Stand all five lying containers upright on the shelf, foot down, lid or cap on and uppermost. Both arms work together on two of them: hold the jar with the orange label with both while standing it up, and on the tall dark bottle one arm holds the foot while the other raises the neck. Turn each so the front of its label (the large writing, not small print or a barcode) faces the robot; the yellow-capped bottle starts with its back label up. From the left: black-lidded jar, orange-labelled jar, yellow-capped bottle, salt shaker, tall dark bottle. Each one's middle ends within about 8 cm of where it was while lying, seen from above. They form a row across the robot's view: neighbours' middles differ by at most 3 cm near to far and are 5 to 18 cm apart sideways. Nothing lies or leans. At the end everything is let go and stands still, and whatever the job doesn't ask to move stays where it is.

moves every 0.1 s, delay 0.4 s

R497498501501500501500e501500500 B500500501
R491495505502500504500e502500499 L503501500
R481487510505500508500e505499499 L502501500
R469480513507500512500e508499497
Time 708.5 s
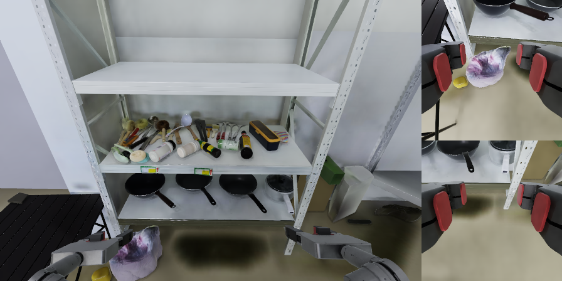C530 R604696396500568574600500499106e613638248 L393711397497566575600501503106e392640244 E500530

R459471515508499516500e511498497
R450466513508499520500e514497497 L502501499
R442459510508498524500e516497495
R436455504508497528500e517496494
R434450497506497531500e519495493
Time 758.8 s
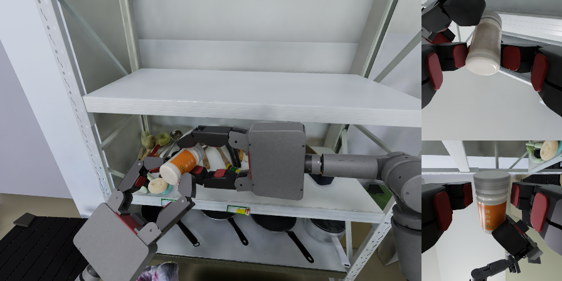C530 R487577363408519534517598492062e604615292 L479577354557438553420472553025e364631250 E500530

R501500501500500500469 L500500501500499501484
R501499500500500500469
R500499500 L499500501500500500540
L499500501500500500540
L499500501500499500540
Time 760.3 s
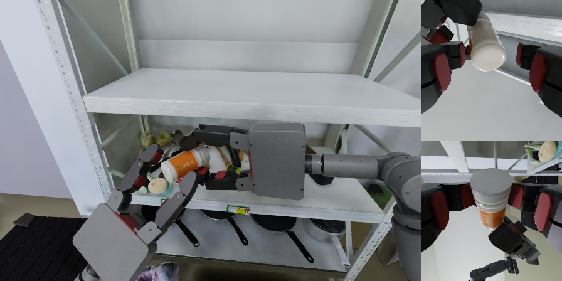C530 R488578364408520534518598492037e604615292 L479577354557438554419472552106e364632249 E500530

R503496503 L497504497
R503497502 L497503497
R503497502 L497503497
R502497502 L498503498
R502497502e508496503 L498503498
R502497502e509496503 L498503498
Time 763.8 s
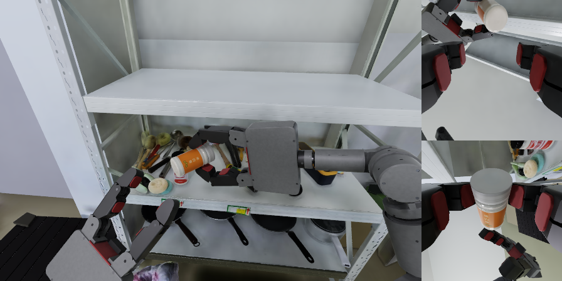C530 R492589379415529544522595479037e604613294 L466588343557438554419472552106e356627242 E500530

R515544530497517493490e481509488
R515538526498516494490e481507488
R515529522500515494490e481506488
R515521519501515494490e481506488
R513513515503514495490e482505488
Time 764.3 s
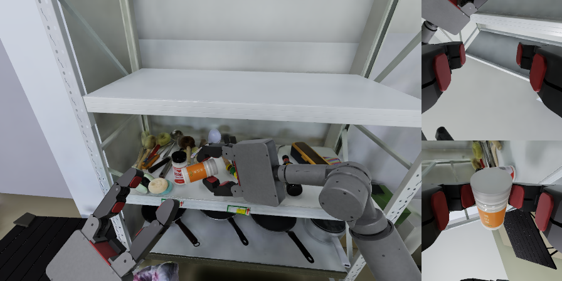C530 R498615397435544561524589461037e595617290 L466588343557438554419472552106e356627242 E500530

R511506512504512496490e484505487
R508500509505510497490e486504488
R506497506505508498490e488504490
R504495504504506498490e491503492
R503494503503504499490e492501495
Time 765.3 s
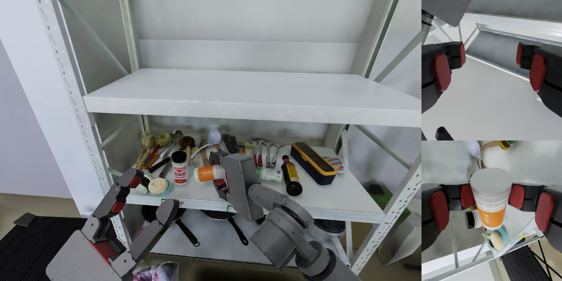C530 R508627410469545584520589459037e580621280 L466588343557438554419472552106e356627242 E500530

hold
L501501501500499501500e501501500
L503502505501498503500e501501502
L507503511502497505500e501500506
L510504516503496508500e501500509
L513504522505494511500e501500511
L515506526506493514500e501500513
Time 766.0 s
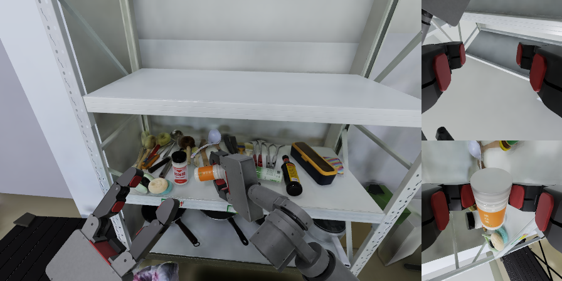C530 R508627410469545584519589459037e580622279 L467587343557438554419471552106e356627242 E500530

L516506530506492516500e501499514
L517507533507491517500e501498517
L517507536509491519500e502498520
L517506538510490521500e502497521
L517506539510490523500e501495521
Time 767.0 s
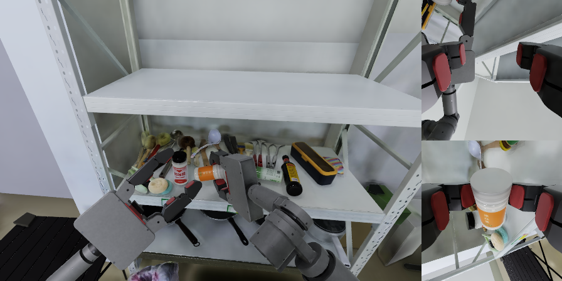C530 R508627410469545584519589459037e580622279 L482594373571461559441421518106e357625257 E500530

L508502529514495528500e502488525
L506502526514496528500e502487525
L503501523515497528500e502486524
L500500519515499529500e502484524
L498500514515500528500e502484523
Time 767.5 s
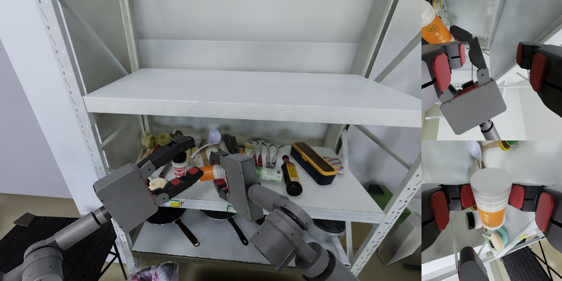C530 R508627410469545584519589459037e580622279 L488597391577482562485402490106e358621270 E500530

L497500509514501528500e502483521
L495500506514502528500e502482521
L493498502514503527500e502482520
L491499499514504526500e502482518
L489500497513505525500e502482517
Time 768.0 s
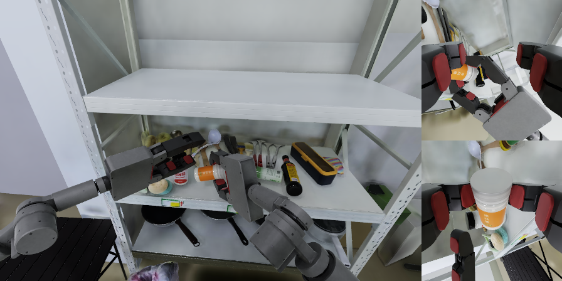C530 R508627410469545584519589460037e580622279 L488597402578505563535414464106e359613282 E500530

L487499495512506524500e502482516
L486499493511506523500e502483514
L486499492510506521500e502484513
L486499492510505519500e501485511
L486499492509505517500e501487509
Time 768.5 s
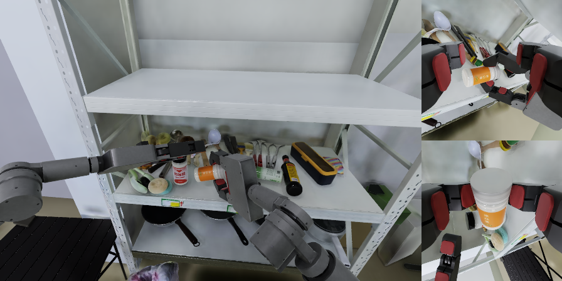C530 R508627410469545584519589460037e580622279 L484597402575524562563446444106e360605291 E500530

L487500492507505515500e501488508
L488501493505504513500e501489507
L491500494504504510500e501491506
L493500496503503508500e501494504
L496500497502502505500e500497502
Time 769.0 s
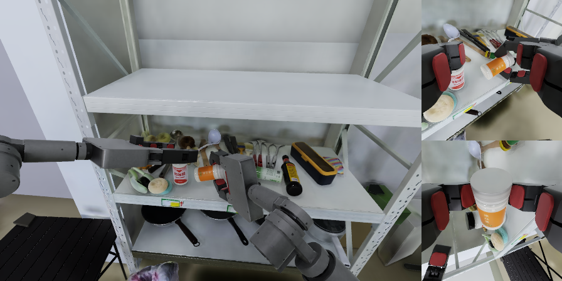C530 R508627410469545584519589459037e580622279 L476597398569541560570486430106e361597297 E500530

L498500498e499500500
hold
hold
hold
hold
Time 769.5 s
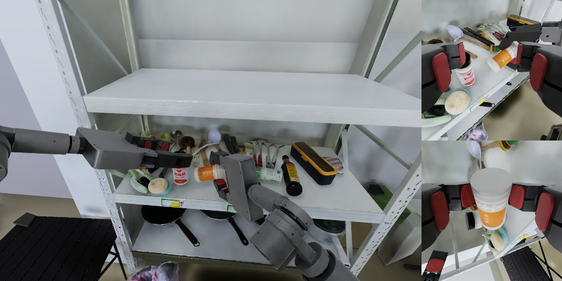C530 R508627410469545584519589460037e580622279 L472597396566547559567500426106e361593300 E500530

L503505501501500502500e504503501
L508516504502502507500e515503508
L516530506503504514500e530503515
L523540506504507521500e544500522
L527541504507510527500e556497524
L528537501509511531500e564492522
L527527499511512533500e568487519
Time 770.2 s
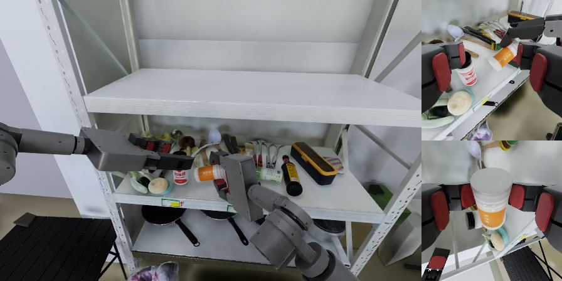C530 R508627410469545584519589460037e580622279 L474601398563550559565506425106e367593302 E500530

L523513497512512533500e568483514
L517500496512510531500e564480508
L513490496512508527500e555480503
L508484497510506521500e542484500
L504488498506504513500e526489499
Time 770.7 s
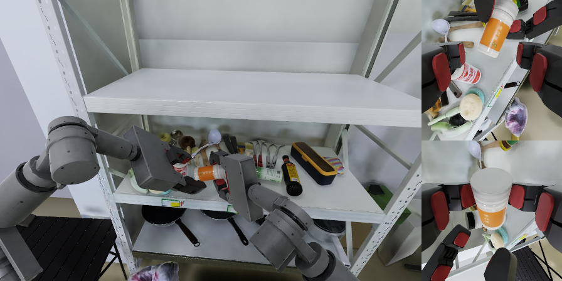C530 R508627410469545584519589460037e580622279 L487620398542570558536546419106e395591312 E500530

L502494499502502505500e510496499
hold
hold
hold
hold
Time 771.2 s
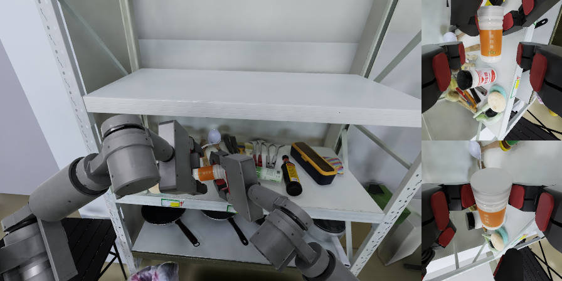C530 R508627410469545584519589460037e580622279 L493616396523572566505567426106e417583313 E500530

L502504504
L504509508
R500500499501501500490 L505510509
Re517496512 L505510509
Re522494518 L504507506
R502501501 L503507506
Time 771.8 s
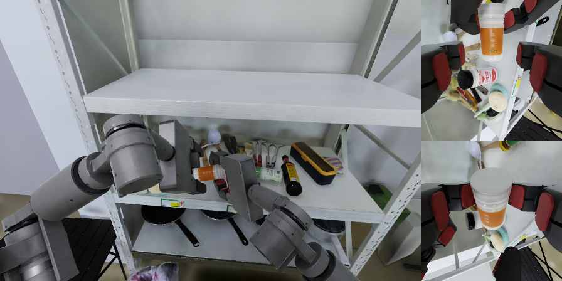C530 R508627410469545584519589460037e581622279 L493617398522572566505567426106e418583313 E500530

L503509508
Re518493515 L503511510
Re523490519 L503511510
R502502501 L503510509
R501502500 L504510509
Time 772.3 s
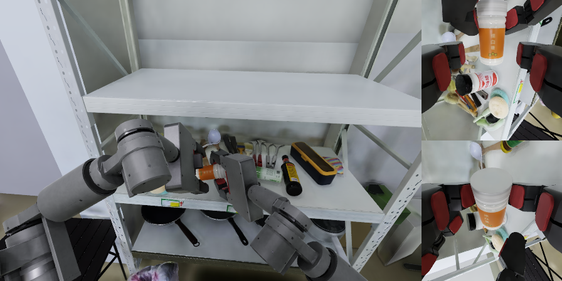C530 R509626410470544585519590460036e585621282 L495621402522572566505567426106e418584313 E500530

L504510510
Re517490515 L503509508
Re515491513 L501504503500500500460
R502501501 L500501500500500500460
L500500500500500500460
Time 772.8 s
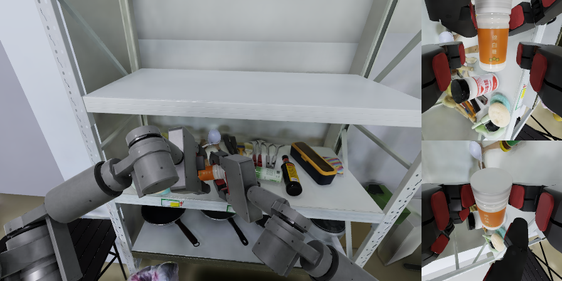C530 R508627410470544585519590460036e589619286 L496626407522572566505567426106e418585313 E500530

L500500501500500500460
L500500500500500500460
R500500500500500500479 L500500500500500500472
R500501500500500500480 L501499500500500500475
R501501500500500500480 L501500500500500500475
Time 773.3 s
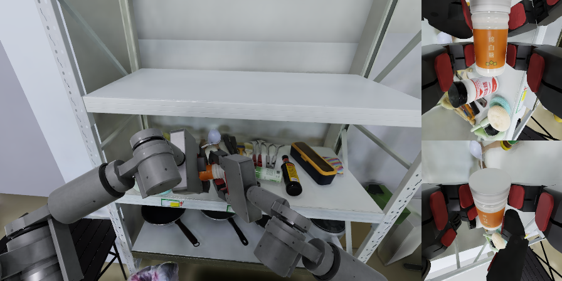C530 R507626410469544585518590460033e592617288 L496629408522572566505566425047e418586312 E500530

L500500500500500500475
R499499502501495494490 L500501500501495494490
R498498504502490488490 L500503501502490487490
R498499505502489485481 L500505501503489485490
R498499505502489485482 L500506501503489485490
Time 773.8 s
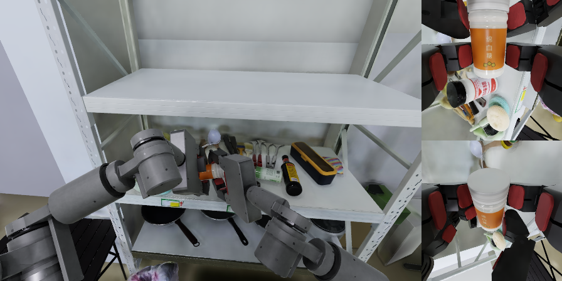C530 R507626410469543585518590460031e593616289 L496629408522572566505566425038e418587312 E500530

R497499505503489485482e513479518 L500506501503489485490
R497500504503490486490e511480516 L500506502503490486490
R497500504504490485490 L501507502503490485490
R497500504504490485490 L501507501504490485490
R497501503504491485490 L501507501504491485490
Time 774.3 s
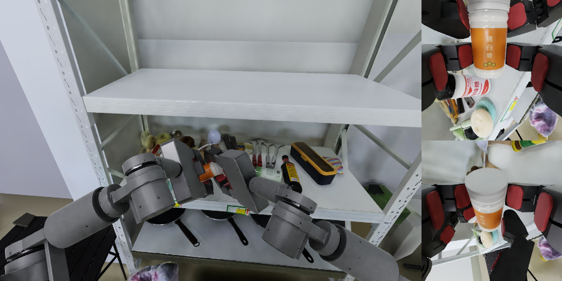C530 R506625412465548581544584469029e597609296 L497630409526564573533565432038e416599307 E500530

R496502503504491485490e493490506 L501507502504491485490
R496503503504492485490e490492504 L501507502504491485490e504531468
R496503503504492484490 L502508502504492485490e505530466
R497503502504492484490 L503508502505493485490
R496503502505492485490e490495502 L502508502505493485490
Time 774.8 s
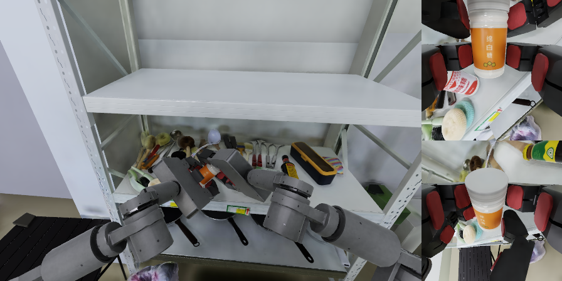C530 R505626414465552578569570484029e600600303 L497633410528552581561556444037e414614296 E500530

R496504502505493485490e487499499 L503508501505493485490
R497505502505493484490 L503509502505493485490
R496506501505493485490 L503509502506494485490
R496504501506494485490 L503507502507494485490
R496505501506494485490e485501497 L504507502506494485490
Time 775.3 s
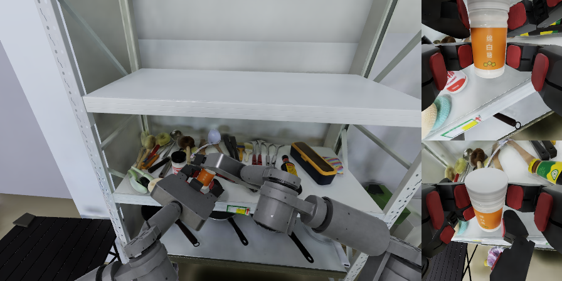C530 R503628415469555577587549500028e596596305 L499637411528537589582539458037e415627281 E500530

R497506502507495485490e484504495 L504506503506495486490
R497506502507495485490 L504506503507496486490
R497507501507495485490 L505507503507496486490
R498505506504498491490 L503503507505497492490
R500502511e491502497 L501500511
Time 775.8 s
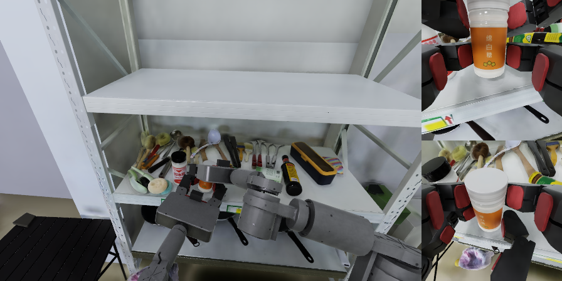C530 R501631416476555580597522514028e589594305 L500641412525520595594518471036e417633269 E500530

R499499512e493503497 L500499512
R499500510 L500501510
R499501508 L500501508
R500501507 L500501508
R500500507 L500500508
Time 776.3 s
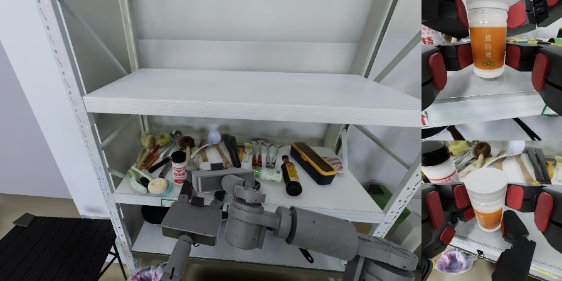C530 R500634419481553583598505520028e584594304 L501644416522509597597504477036e419632270 E500530

R500500507 L501500507
R500500507 L500500506e497496509
R500500506 L500501505e496496509
R499500505e496503498 L499500505
R499500505e496503497 L500500505
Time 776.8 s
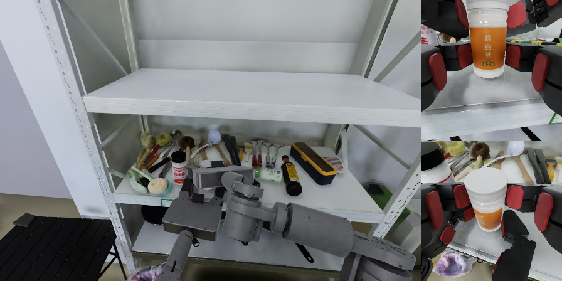C530 R500634422481553583598505519028e583593304 L501645420523509597597505477036e420630274 E500530

R500500505 L500501505
R500501504 L500501504
R500500503 L500500503
R499501502 L500501502
R500503502 L500504501
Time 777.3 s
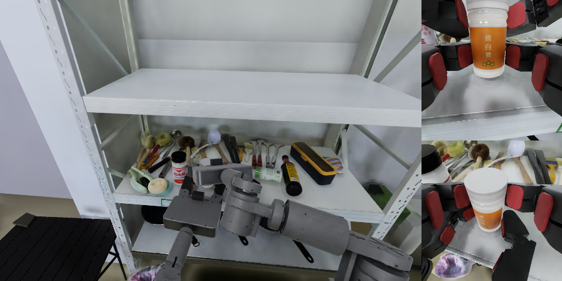C530 R500634426481553583598505519028e581593303 L501645423522509597597505477036e419628277 E500530

R500504501 L500504501
R500504501 L500504502
R500503502 L500505502
R500503502 L500504501
R500503501 L500504501
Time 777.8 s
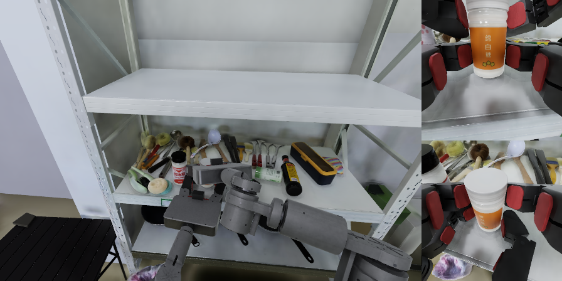C530 R500635427481553583598505519028e581593303 L501646424522509597597505477036e420627279 E500530

R500502501 L500502501
hold
hold
hold
hold
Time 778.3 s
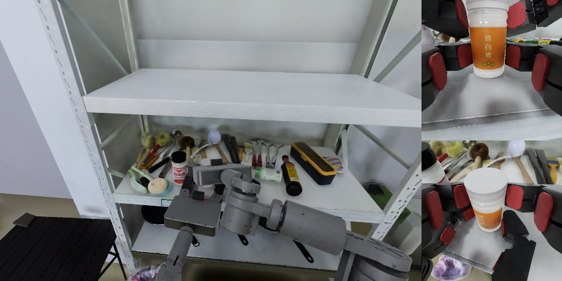C530 R500636428481553583598505519028e581593303 L501647425522508597597505477036e420626280 E500530

R499501500500499500540 L500501500500501500540
R500501500500499500540 L500500500500500500540
R500500500500500500540 L500500500499500500540
R500500500500501500540 L500500500499500499540
R500500500500500500540 L500500500500500499540
R500500500500500500525 L500499500500500500515
R499500499500500500506 L500500500500500500508
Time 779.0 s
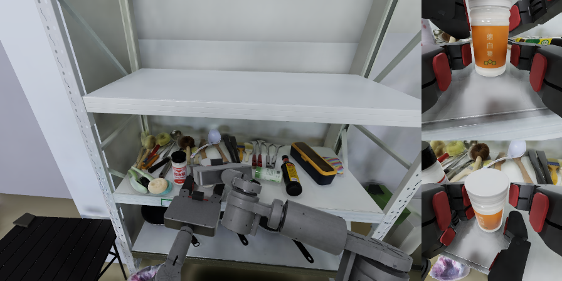C530 R500636428480552583598504520064e581593303 L501647425523509597597506477068e420626280 E500530

R500500500500500500505 L500500500500500500507
hold
hold
hold
hold
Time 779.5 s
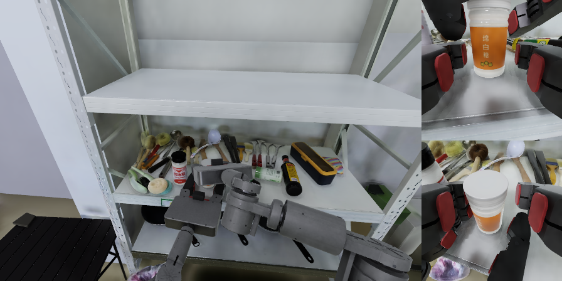C530 R501636429481552583598504520106e581593303 L501647425523509597597505477106e420627280 E500530

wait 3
R501499494 L499499494
R502498488 L497498488
R504499486 L496499486
R505499487 L496500487
R504499488 L497499488
R504499489 L497499489
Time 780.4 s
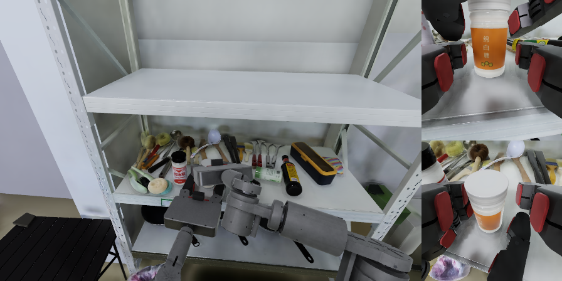C530 R500635427481552583598504520106e582594303 L501647424523509597597505477106e419627278 E500530

R503499491 L497500490
R503499492 L498500491
R503499492 L498499492
R502499492 L498499492
R502500493 L498500493
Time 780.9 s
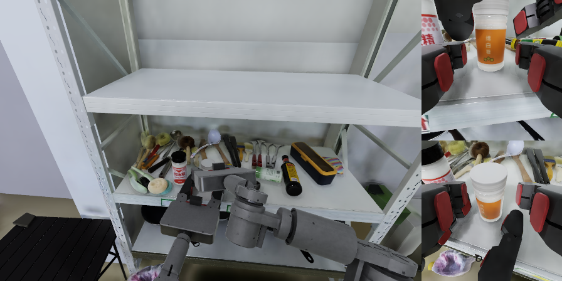C530 R502635420481552583598504520106e585597302 L499646417523509597597505477106e417631273 E500530

R502500494 L498500494
R501499495 L499500495
R501499495 L499500495
R501500496 L499499495e501503491
R501500496 L498500496e501503491
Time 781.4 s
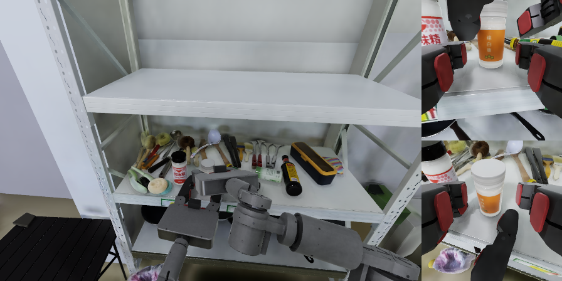C530 R503635416481553583598504520106e586598302 L498645413523509597597505477106e415633270 E500530

R502499496 L499500496
R501499496 L499499496
R501500496 L500499496
R501500496 L499500496
R501499496 L499500496
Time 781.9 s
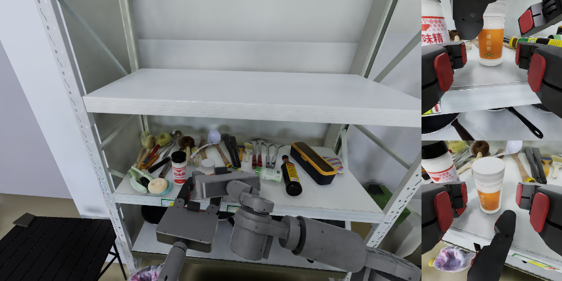C530 R503634414481553583598504520106e587599301 L498646411523509597597505477106e415634267 E500530

R502499496 L499500496
R501499496 L499500496
R501500496 L499499496
R501500498 L499500497
hold
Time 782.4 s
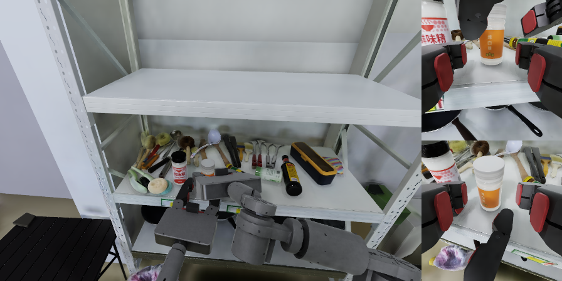C530 R504634412481553583598503520106e587600301 L497645409523509597597505477106e414635265 E500530

hold
hold
hold
R501500499499499500500e503500501
R502500496497495500500e512503501
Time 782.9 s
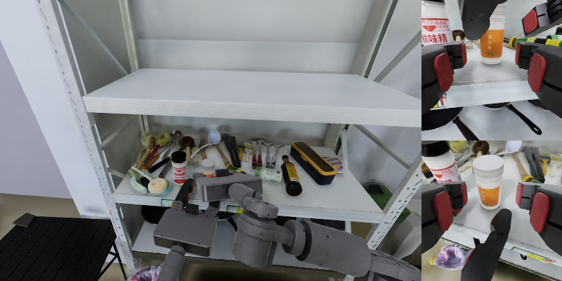C530 R504634411481553583598503520106e588601301 L497645408523509597597505477106e414636264 E500530

R504498494496491500500e523506501
R507491492497487501500e532507500
R510480490500484501500e539509498
R512468490503483502500e540508496
R514458490506484502500e538506495
R515455491508486501500e533505494
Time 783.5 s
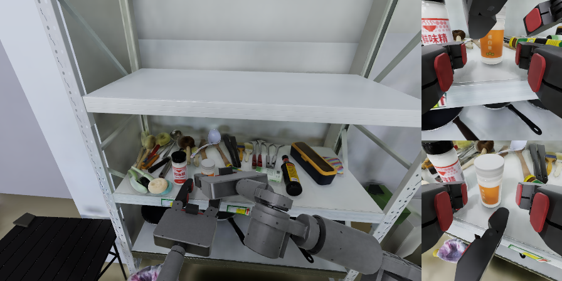C530 R505633409473555579596505529106e594602301 L496645408523509597597505477106e414636264 E500530

R514461492508489501500e526503495
R509474494505494501500e517502496
R504490497e506500499
R501498500
hold
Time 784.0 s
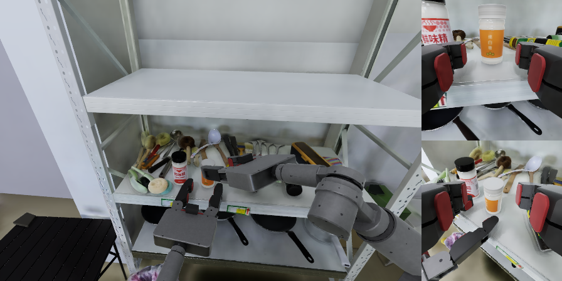C530 R512614404451548573584502554106e612605299 L497645408523509597597505477106e414636264 E500530

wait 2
L504499497501502501500e497501499
L516498489502507503500e488503497
L530498476504514506500e478505493
L542499459506521509500e468507489
L550503441508525512500e460506486
